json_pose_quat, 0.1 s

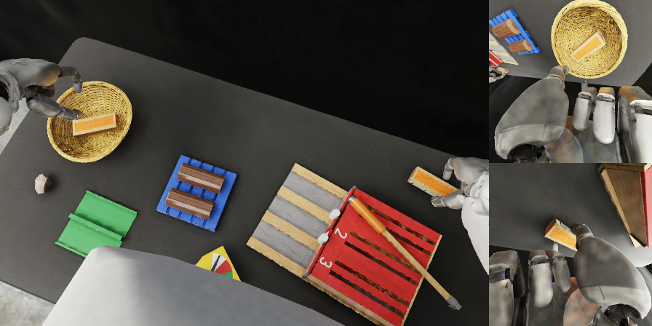R 580 -322 25, -3 1 -100, -97 24 3, 47, tips -49 -68 197, -46 -126 196, -21 -78 98, -2 -81 93, 17 -87 81. L 462 441 137, 7 -23 -97, 86 51 -6, 46, tips -49 72 198, -47 127 196, -19 78 100, 0 81 94, 19 84 83. Camera 197 -11 842, 34 12 -93, 34 -94 0
{"right": {"position": [0.580, -0.322, 0.025], "rotation": [0.007, 0.615, -0.789, -0.014], "gripper": 0.047, "thumb": [-0.049, -0.068, 0.197], "index": [-0.046, -0.126, 0.196], "middle": [-0.021, -0.078, 0.098], "ring": [-0.002, -0.081, 0.093], "little": [0.017, -0.087, 0.081]}, "left": {"position": [0.462, 0.441, 0.137], "rotation": [0.088, 0.489, 0.864, -0.085], "gripper": 0.046, "thumb": [-0.049, 0.072, 0.198], "index": [-0.047, 0.127, 0.196], "middle": [-0.019, 0.078, 0.100], "ring": [0.000, 0.081, 0.094], "little": [0.019, 0.084, 0.083]}}

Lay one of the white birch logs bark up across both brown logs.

{"right": {"position": [0.580, -0.321, 0.022], "rotation": [0.008, 0.616, -0.788, -0.015], "gripper": 0.050}, "left": {"gripper": 0.048, "thumb": [-0.049, 0.073, 0.197], "index": [-0.047, 0.126, 0.196]}}
